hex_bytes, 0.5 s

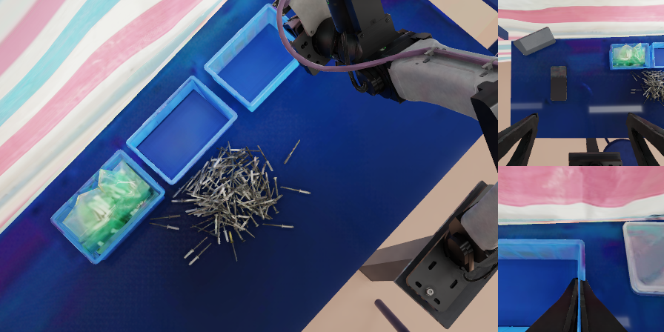R 65 891 391, -53 70 48, 68 1 73, 2. L -223 641 -127, -36 88 33, 69 1 72, 90. Camera 959, 0 98 19, 100 0 0

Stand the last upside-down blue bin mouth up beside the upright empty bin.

7A4800875800808803FFF800800800800800800000
